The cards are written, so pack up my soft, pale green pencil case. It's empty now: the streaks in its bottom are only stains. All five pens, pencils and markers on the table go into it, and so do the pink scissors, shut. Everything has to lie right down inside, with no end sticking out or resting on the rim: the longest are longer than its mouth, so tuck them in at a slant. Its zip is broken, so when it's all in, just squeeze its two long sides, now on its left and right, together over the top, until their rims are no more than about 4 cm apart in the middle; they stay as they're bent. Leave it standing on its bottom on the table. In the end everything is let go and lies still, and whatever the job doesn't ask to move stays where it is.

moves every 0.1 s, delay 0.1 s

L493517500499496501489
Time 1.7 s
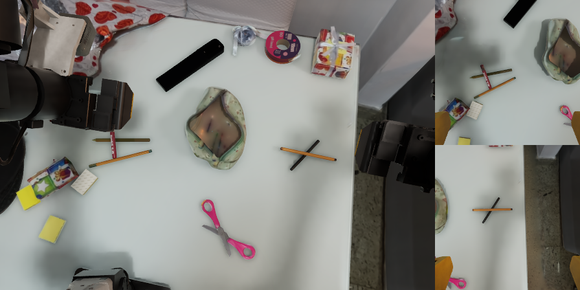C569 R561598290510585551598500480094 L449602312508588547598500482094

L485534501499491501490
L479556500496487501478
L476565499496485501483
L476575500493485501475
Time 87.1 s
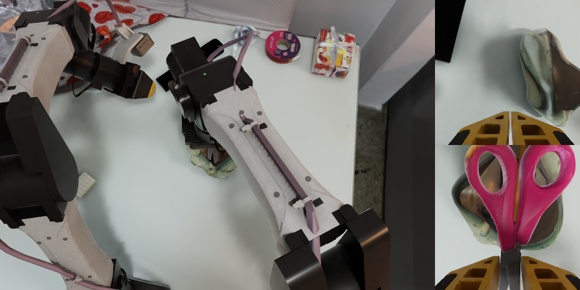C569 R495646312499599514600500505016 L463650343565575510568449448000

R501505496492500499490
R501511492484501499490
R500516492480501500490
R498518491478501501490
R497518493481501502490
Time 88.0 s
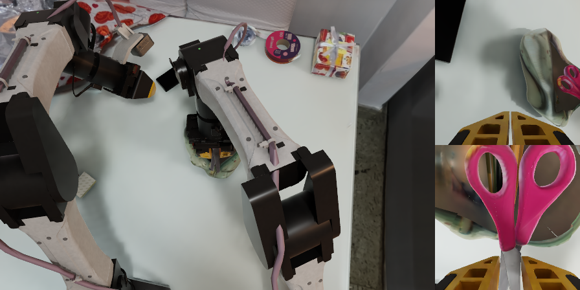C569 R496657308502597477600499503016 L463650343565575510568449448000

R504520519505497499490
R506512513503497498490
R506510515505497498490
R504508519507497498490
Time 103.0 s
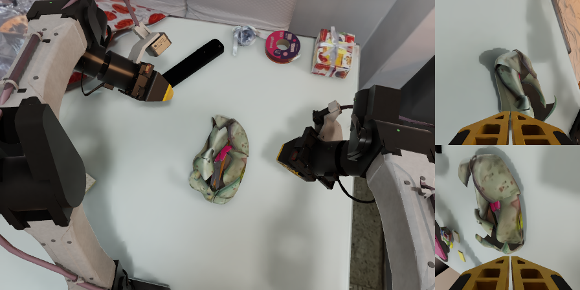C569 R527644302445579526571561464000 L474641335573568498556438446000

R503476515511499499500 L486494508505499504500
R503476515511499500500 L487494508505499504500
R502480511509500500500 L488495507504499503500
R501486507507500501500 L491498504503499502500
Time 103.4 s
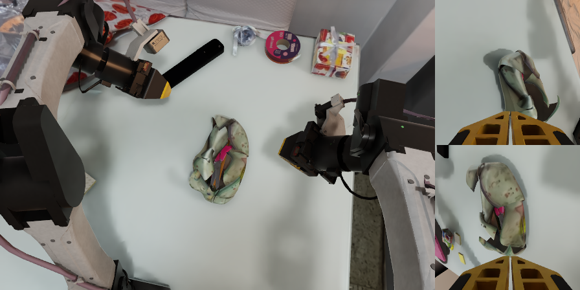C569 R528641304446579530572562467000 L472640337572570500558440444000

R499489503505500501500 L495499502
R499490502504500501500
R499493501
R500497501
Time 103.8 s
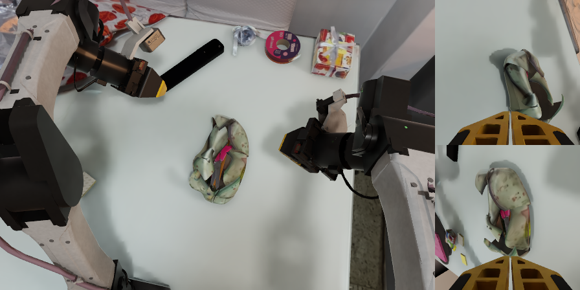C569 R527639305445577533571563471000 L471640337571571501559442444000

hold
hold
hold
hold
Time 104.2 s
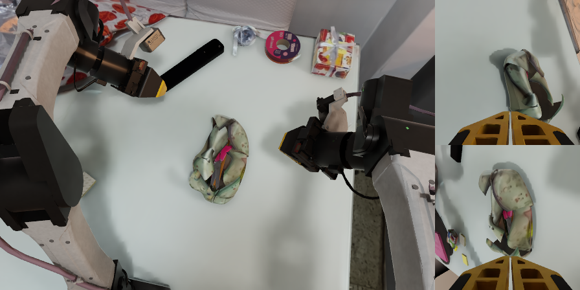C569 R527638306445576533571564471000 L471640337571571501559442444000

hold
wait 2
R500501499499500500540 L501500499499500500540
R500501499499500500540 L501500499499500500540
R500501499499500500540 L501500500499500500540
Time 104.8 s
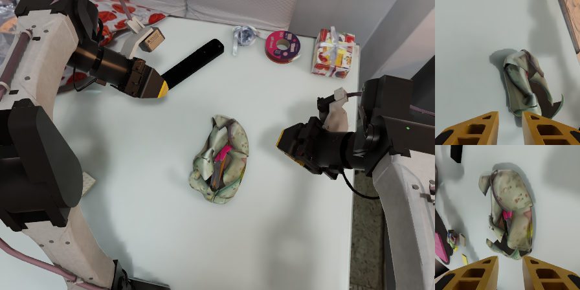C569 R527638306445576534571564471029 L471640337571571501559442444028

R500501499499500500540 L501500500500500500540
R500501499499500500540 L501500500500500500540
R500501499499500500525 L501500500500500500526
R500501499499500500510 L501500500499500500510
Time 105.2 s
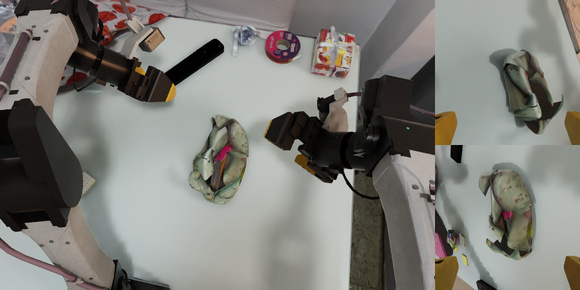C569 R527638306445576534571564471092 L471640337571571501559442444091

hold
hold
hold
hold
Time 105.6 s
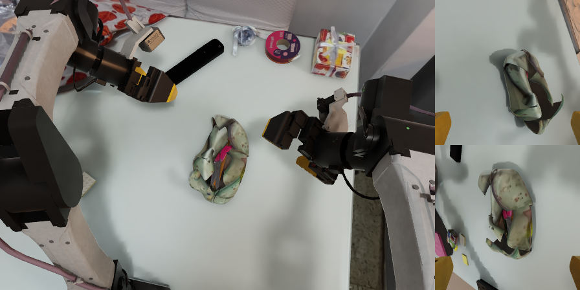C569 R527638305445576533571564471093 L471639337571571502559442443093

hold
hold
hold
hold
hold
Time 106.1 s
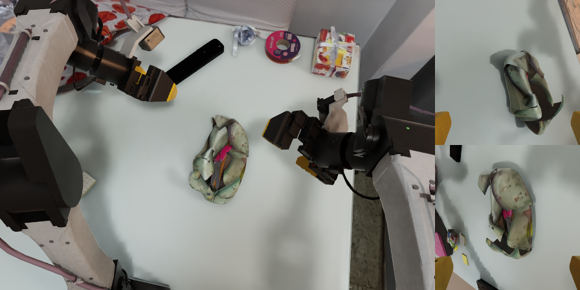C569 R527638305445576533571564471093 L471639338571571502559443443093

L499502500
L499502500
L500502500
L500502500
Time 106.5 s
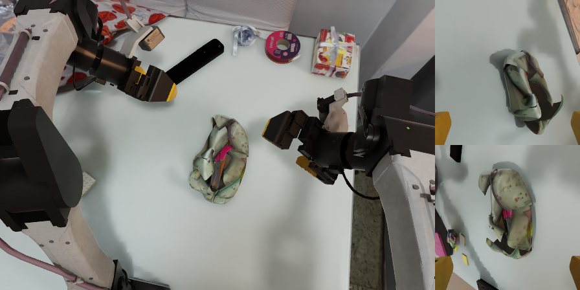C569 R527638305445576533571564471093 L471639338571571502559442443093

L500502500
L500502500
hold
hold
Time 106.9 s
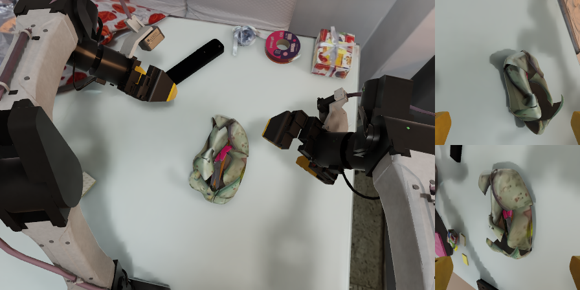C569 R527638305445576533571564471093 L471639338571571502559442443093

hold
hold
hold
hold
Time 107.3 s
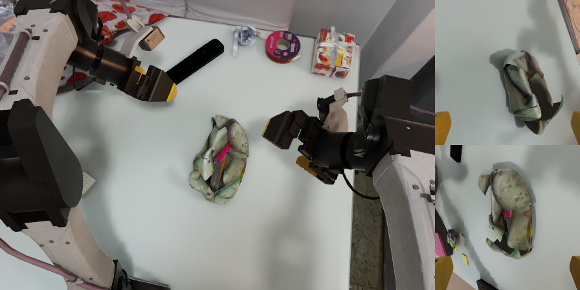C569 R527638305445576533571564471093 L471639337571571502559442443093

hold
hold
hold
hold
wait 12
done
